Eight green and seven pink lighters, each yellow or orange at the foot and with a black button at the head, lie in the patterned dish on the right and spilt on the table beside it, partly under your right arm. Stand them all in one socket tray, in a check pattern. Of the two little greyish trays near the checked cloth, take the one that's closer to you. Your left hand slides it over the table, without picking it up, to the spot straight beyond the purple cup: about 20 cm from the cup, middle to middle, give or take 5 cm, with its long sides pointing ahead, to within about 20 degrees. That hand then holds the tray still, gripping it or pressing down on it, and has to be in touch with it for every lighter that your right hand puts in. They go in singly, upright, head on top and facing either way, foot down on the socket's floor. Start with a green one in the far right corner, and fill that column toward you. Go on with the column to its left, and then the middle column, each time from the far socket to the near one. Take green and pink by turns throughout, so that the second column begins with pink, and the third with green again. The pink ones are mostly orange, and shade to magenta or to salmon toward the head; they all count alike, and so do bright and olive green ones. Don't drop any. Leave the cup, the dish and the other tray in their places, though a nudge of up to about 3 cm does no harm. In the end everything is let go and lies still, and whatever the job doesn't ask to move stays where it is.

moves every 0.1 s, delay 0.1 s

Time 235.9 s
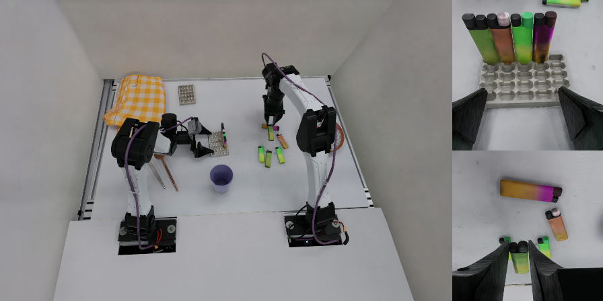C561 R551710398499600503600501496022 L489722382598516513513501401090

R499503499 L499510498497499503500
R499503500 L499509498498499502500
R499503500 L499509498498499502500
R499503500 L499509498498499502500
R499503500 L499510498497499503500
R500503500 L499510498497499503500
R500503500 L499510498497499503500
R501504500 L499509498498499502500
R501504500 L499509498498499502500
R501504500 L499509498498499502500
R500504500 L499510498497499503500
R500503500 L499510498497499503500
L499510498497499503500
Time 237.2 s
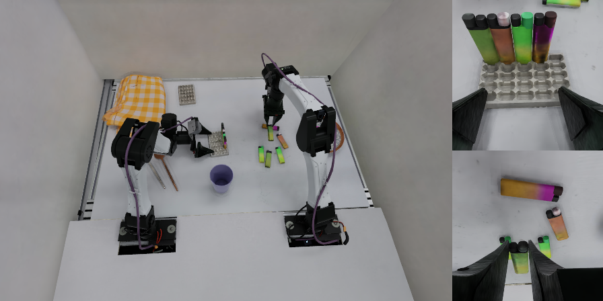C561 R551710398499600503600501496022 L489722382598516513513501401090

L499509498498499502500
L499509498498499502500
L499509498498499503500
R494493497503496506490 L499510498497499503500
R488486494506491512490 L499510498497499503500
R482480491509487517490 L499509498498499502500
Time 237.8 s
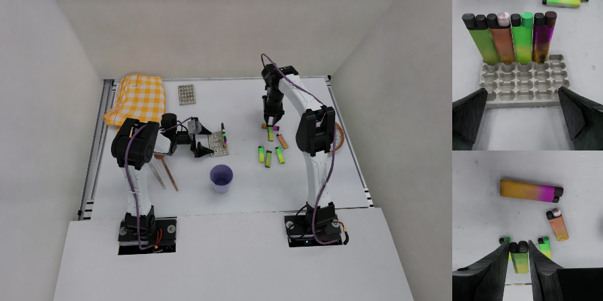C561 R551712397499600502600501496022 L489722382598516513513501401090

R477469491513484520490 L499509498498499502500
R474461496517482523490 L499509498498499502500
R472461497518480523490 L499510498497499503500
R470466495517479523490 L499510498497499503500
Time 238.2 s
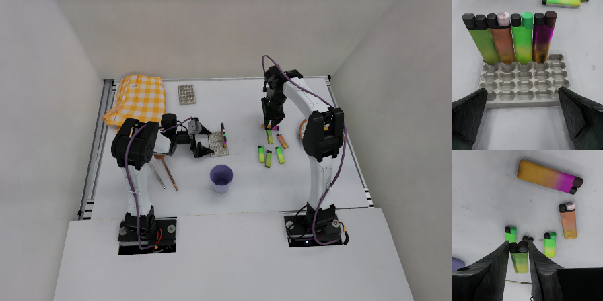C561 R547707393485599506599515508022 L489722382598516513513501401090

R470471493516479522490 L499510498497499503500
R469473492517478522490 L499509498498499502500
R469473492518478522490 L499509498498499502500
R468472493519478523490 L499509498498499502500
